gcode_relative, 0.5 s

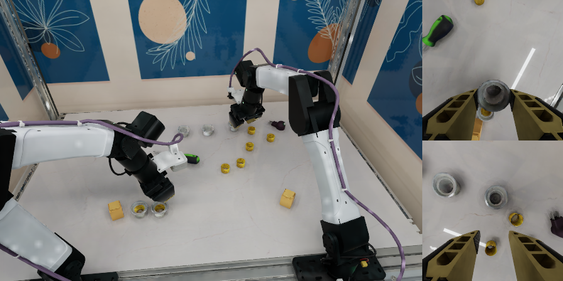R 517 -167 72, 32 9 -94, 39 -92 4, 44. L 222 101 87, 19 -34 -92, -90 -44 -3, 48. Camera -297 19 676, 77 -7 -64, -9 -100 0

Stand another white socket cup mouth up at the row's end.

T1 G91 G1 X21.9 Y-21.5 Z-12.5 A0.1 B0.3 C-2.7 S44.9
T2 G91 G1 X-7.2 Y-21.8 Z-19.7 A-0.1 B-0.2 C-4.0 S42.7
